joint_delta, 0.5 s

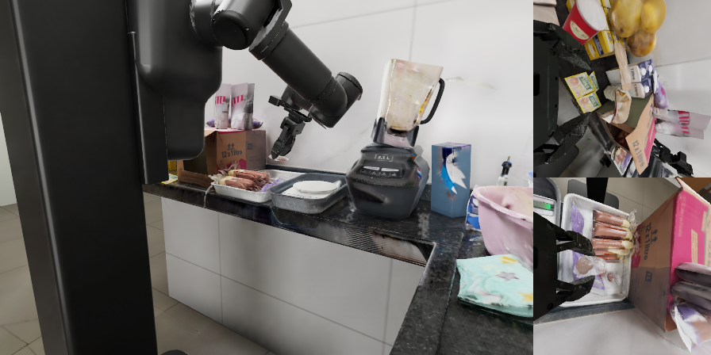R joints -54 -23 56 -99 11 55 78, 472 5 117, -2 45 -89, 100 6 1, 48. L joints 20 21 67 -110 -4 28 -96, 264 545 161, 72 -41 -57, -48 -88 3, 95. Camera -508 -643 299, 79 57 -21, 58 -81 0

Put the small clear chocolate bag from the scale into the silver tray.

R532636516665505447399457
